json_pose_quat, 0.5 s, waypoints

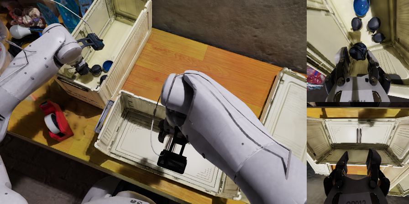R 325 -8 281, -19 -3 -98, -2 100 -2, 55. L 497 433 163, 19 14 -97, -45 -87 -21, 52. Camera 182 6 938, 33 12 -93, 35 -94 0
{"right": {"position": [0.325, -0.008, 0.281], "rotation": [0.095, 0.008, -0.995, 0.013], "gripper": 0.055}, "left": {"position": [0.497, 0.433, 0.163], "rotation": [0.090, -0.964, 0.240, -0.074], "gripper": 0.052}}

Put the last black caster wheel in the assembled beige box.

{"right": {"rotation": [0.095, 0.008, -0.995, 0.012], "gripper": 0.056}, "left": {"position": [0.502, 0.435, 0.103], "rotation": [0.088, -0.972, 0.216, -0.029], "gripper": 0.012}}
